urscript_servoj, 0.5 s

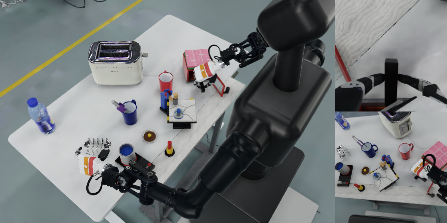R joints 47 -46 6 93 -117 2 -4, 371 -196 57, -3 8 -100, 67 74 4, 17, tips -16 113 202, -18 154 208, -23 117 143, -43 121 142, -62 127 142. L joints -10 20 -91 -67 88 -3 9, 499 400 125, 59 -69 -42, 76 65 0, 89, tips -1 93 182, 5 204 188, 14 135 130, 34 139 128, 53 146 127. Camera -84 644 1135, 37 -46 -81, -78 -63 0
servoj([0.8258, -0.8104, 0.1134, 1.6152, -2.0387, 0.0360, -0.0690]) # right
rq_move(214) # right
set_thumb([-0.016, 0.113, 0.202]) # right
set_index([-0.018, 0.154, 0.208]) # right
set_middle([-0.023, 0.117, 0.143]) # right
set_ring([-0.043, 0.121, 0.142]) # right
set_little([-0.062, 0.127, 0.142]) # right
servoj([-0.1812, 0.3427, -1.5850, -1.1674, 1.5342, -0.0571, 0.1655]) # left
rq_move(16) # left
set_thumb([-0.001, 0.093, 0.182]) # left
set_index([0.005, 0.204, 0.188]) # left
set_middle([0.014, 0.135, 0.130]) # left
set_ring([0.034, 0.139, 0.128]) # left
set_little([0.053, 0.146, 0.127]) # left

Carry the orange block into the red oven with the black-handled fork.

servoj([0.7851, -0.7640, 0.0897, 1.6294, -2.0749, 0.0151, -0.1357]) # right
rq_move(255) # right
set_index([-0.018, 0.154, 0.207]) # right
rq_move(1) # left
set_thumb([-0.001, 0.094, 0.182]) # left
